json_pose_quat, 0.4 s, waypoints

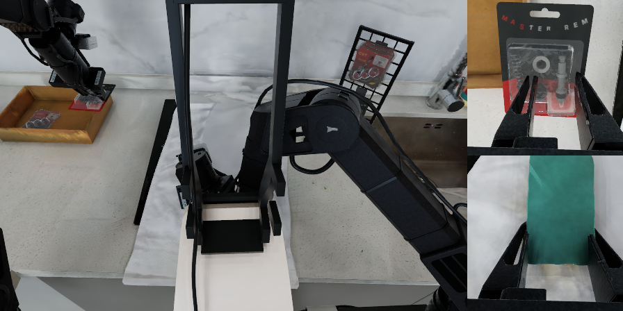R 292 64 17, 76 23 -61, 29 -96 0, 46. L 470 313 131, 34 -4 -94, -11 -99 0, 32. Camera -110 12 579, 65 -4 -76, -4 -100 2
{"right": {"position": [0.292, 0.064, 0.017], "rotation": [0.067, -0.887, -0.133, -0.438], "gripper": 0.046}, "left": {"position": [0.470, 0.313, 0.131], "rotation": [0.008, 0.983, -0.055, 0.175], "gripper": 0.032}}

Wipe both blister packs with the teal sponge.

{"right": {"position": [0.293, 0.058, 0.039], "rotation": [0.067, -0.886, -0.134, -0.438], "gripper": 0.001}, "left": {"position": [0.427, 0.197, 0.164], "rotation": [0.034, 0.965, -0.192, 0.174], "gripper": 0.000}}
